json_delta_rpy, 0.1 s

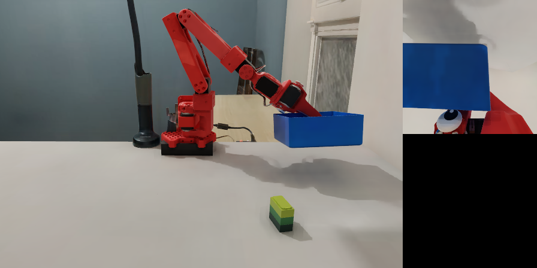R 43 237 79, 12 83 -54, -98 0 -21, 3. Camera 574 54 215, -95 -5 -30, -5 100 -1

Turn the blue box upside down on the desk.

{"arm": {"rotation": {"roll": 0.3, "pitch": -0.3, "yaw": 0.2}, "grip": 0.00}}
